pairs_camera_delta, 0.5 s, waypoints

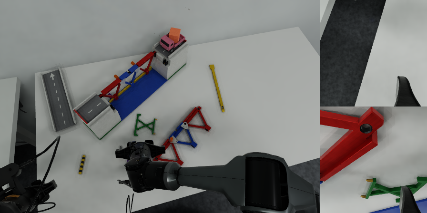R -62 125 707, -7 -13 99, -100 8 -6, 28. L -332 225 575, -20 8 98, 86 -46 22, 37. Camera 740, 0 -43 -90

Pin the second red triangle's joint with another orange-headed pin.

R: position x=-45 y=+1 z=-19 rotation rx=+8.4 ry=-5.0 rz=-6.9 grip=-1 | L: position x=+0 y=+0 z=+0 rotation rx=-0.1 ry=+0.0 rz=+0.0 grip=+1
